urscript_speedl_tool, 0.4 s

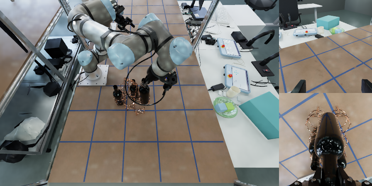R 21 539 369, -36 91 21, -49 0 -87, 30. L -70 607 961, 78 43 -45, -50 0 -87, 88. Camera 896, -1 87 49, 100 1 0

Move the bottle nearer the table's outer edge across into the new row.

speedl(in_tool([-0.020, -0.050, 0.010, 0.00, 0.00, 0.00]), a=5) # right
rq_move(255) # right
speedl(in_tool([0.000, 0.000, 0.000, 0.00, 0.00, 0.00]), a=5) # left
rq_move(0) # left
